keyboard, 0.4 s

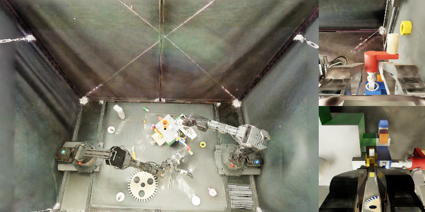R 140 1123 339, -19 97 -16, 66 0 -75, 7. L 179 1150 271, 75 0 66, 0 100 0, 21. Camera 1250, 1 90 44, 100 -1 0

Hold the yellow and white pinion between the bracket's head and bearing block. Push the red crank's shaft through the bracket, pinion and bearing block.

R> x7 L> w1 x21
